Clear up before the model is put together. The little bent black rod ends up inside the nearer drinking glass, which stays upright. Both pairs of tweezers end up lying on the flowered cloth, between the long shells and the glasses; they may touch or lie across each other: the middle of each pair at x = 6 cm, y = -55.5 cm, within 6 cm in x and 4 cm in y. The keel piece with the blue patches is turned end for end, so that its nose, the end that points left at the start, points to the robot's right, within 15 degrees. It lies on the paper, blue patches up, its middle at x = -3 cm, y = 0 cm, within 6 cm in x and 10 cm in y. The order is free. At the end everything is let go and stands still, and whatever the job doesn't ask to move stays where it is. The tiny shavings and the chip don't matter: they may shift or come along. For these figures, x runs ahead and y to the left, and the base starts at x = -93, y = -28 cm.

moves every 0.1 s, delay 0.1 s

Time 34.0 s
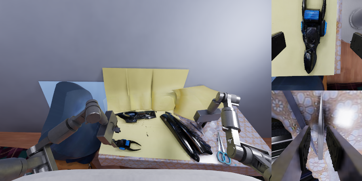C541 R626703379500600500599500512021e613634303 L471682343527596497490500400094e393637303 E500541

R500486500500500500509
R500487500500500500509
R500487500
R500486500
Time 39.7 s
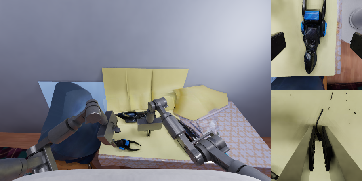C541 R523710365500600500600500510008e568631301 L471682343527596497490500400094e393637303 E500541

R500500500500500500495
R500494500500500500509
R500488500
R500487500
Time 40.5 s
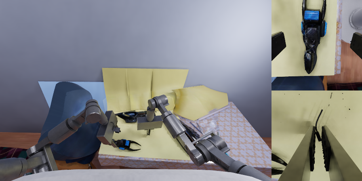C541 R523703363499600499599501511008e568631301 L471682343527596497490500400094e393637303 E500541

hold
hold
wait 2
R505499501500499499500e503500501
R520496504499496499500e511501504
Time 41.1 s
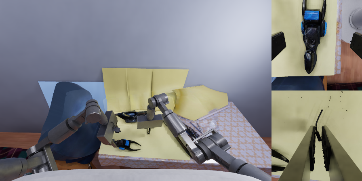C541 R523701364500600500599500511008e570631303 L471682343527596497490500400094e393637303 E500541

R539491507498493498500e523503507
R555487508498490497500e533503509
R567482508497487496500e541503510
R574480505496486496500e545501510
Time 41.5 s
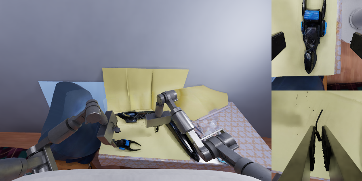C541 R541697366504600497597497524008e581632305 L471682343527596497490500400094e393637303 E500541

R575478501495486497500e547500508
R573476497495486497500e547499506
R568476494496487497500e544498504
R556479493496489497500e537497502
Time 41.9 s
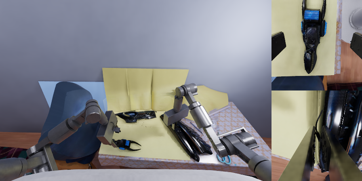C541 R572687366510599491589495545008e599632308 L471682343527596497490500400094e393637303 E500541

R542484493497491498500e528497501
R526489496498495499500e517498500
R510497498e506499500
hold
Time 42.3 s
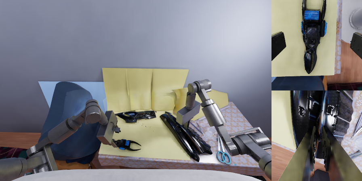C541 R588681364513598489583495555008e610631309 L471682343527596497490500400094e393637303 E500541

hold
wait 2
R503500501500498500500e503500500
R515502502500494499500e510499500
R530504504499490497500e520498500
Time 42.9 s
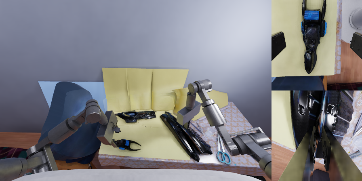C541 R589681364514598489582495557008e612631309 L471682343527596497490500400094e393637303 E500541

R543505505498486495500e527495500
R553505505497483495500e533494499
R560506503495482495500e537492497
R563505501494482495500e539491496
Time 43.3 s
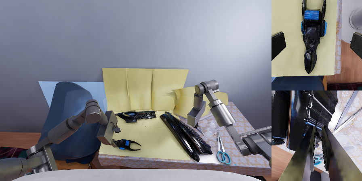C541 R608683365522597489566493575008e623629308 L471682343527596497490500400094e393637303 E500541

R561504499494482495500e537491494
R557503496494484495500e534491493
R549502495494487496500e529492493
R539501495495490498500e522493494
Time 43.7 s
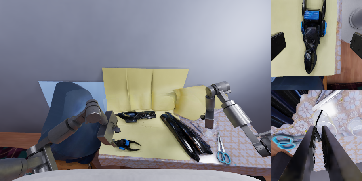C541 R633685365532594487543497590008e638625306 L472682343527596497490500400094e393637303 E500541

R522500497497494499500e513496496
R509500499e505498499
hold
hold
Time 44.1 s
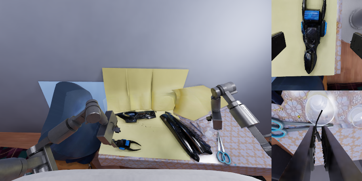C541 R641685363535593486536500593008e643624305 L472682343527596497490500400094e393637303 E500541

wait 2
R499501501499500497500
R499503502497500493500
R498504503496500490500
R498505502496500489500
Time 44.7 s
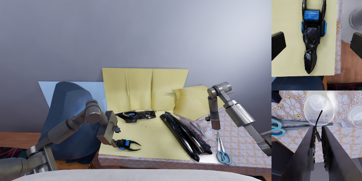C541 R641686364541590484536501593008e639623307 L472682343527596497490500400094e393637303 E500541

R497505502496500489500
R498506501495500488500e468504510
R498506501495500488500e466504509
R498508500495500488500
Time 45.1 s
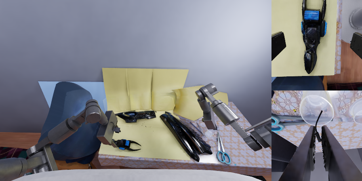C541 R641688365556580478537500593007e628623312 L471682343527596497490500400094e393637303 E500541

R498506501496500488500
R498505501496499490500
R498505501497499492500
R499504500498500493500
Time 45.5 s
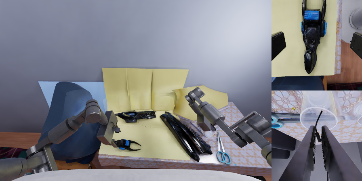C541 R640692364568568473536501593007e615623316 L471682343527596497490500400094e393637303 E500541

R499502501499500496500
R498502501
R499501500500500500514e495503498
R500500500500500500508e496503498
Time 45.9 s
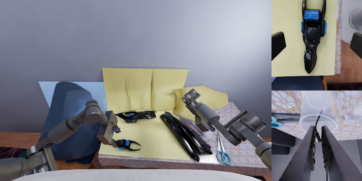C541 R640692365571564472536500593012e610622317 L471682343527596497490500400094e393637303 E500541

hold
hold
hold
hold
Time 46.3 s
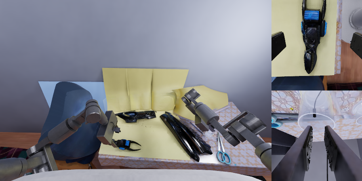C541 R640692365571564473536500593016e610623317 L471682343527596497490500400094e393637303 E500541

hold
R501495500501500502500
R501490500501500504500
R501488499503500508524
R501488499505501512524
R504489499505501514507
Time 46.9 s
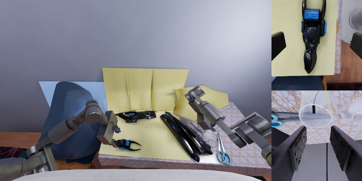C541 R640688366565572475536500593036e617624315 L471682343527596497490500400094e393637303 E500541

R504490499505500514500e527507485
R502490499506500514500e524508484
R502491498506501514500
R502495499503500508500
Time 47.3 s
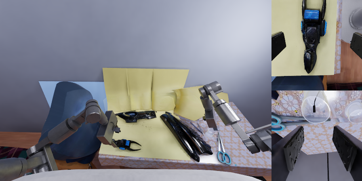C541 R640684365548586482536500593040e629626309 L471682343527596497490500400094e393637303 E500541

R502499500
hold
hold
hold
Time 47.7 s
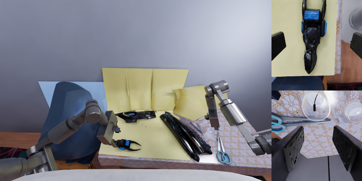C541 R641683365544588483536500593040e632626308 L471682343527596497490500400094e395637302 E500541

L503508503500501503500e512502499
L512524506501501508500e536508494
L520533504501502512500e554511489
L517525499501503510500e544507490
L510509499500501504500e520503495
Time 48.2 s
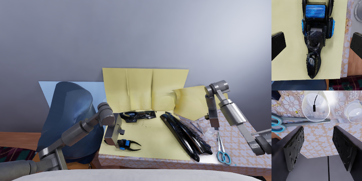C541 R641683365544588483536500593040e633626308 L476692345515599498488500401094e406639301 E500541

L502501499
hold
hold
hold
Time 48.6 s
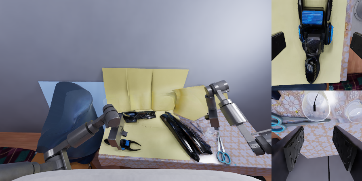C541 R641683365544588483536500593040e633626308 L477693344512599498487499401094e412640300 E500541

L500505502501500506500
L499510504502501513500
L501511502502501509500
L501512501
L501513500
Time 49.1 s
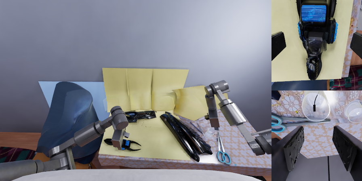C541 R641683365544588483536500593040e633626308 L477697345501600500486500401094e417638301 E500541

L500513500
L499513500e504506491
L500513500e504507490
L501513499
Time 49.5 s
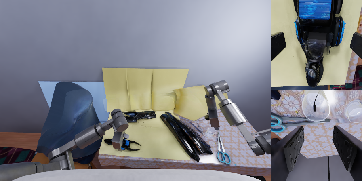C541 R641683365544588483536500593040e633626308 L476703346500600500487500401094e417640299 E500541

L500511499
L500508499
L500505500
L500505500
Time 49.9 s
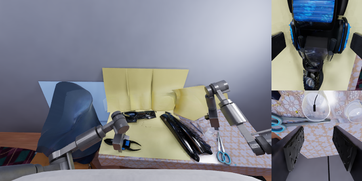C541 R641683365544588483536500593040e633626308 L476707345500600500487500401094e417641297 E500541

L500503500500500500495
L500501500500500500495
L500500500500500500490
L500500500500500500490
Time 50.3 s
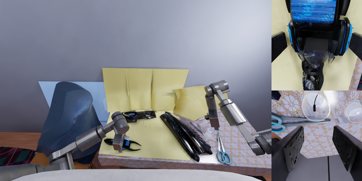C541 R641683365544588483536500593040e633626308 L477708345500600500487500401088e417641297 E500541

L500500500500500500490
L500500500500500500490
L500500500500500500490
L500500500500500500490
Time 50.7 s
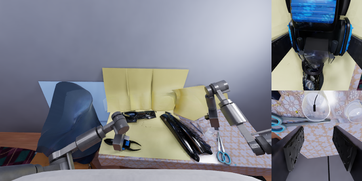C541 R641683365544588483536500593040e633626308 L477708345500600500487500401073e417641297 E500541

L500500500500500500490
L500500500500500500490
L500500500500500500495
L500500500500500500495
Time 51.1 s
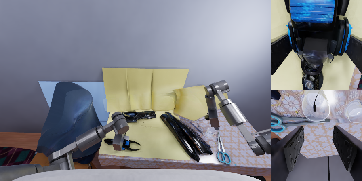C541 R641683365544588483536500593040e633626308 L477708345500600500487500401069e417641297 E500541

L500496500500500500495
L500492500500500500505
L502494501
L504497503
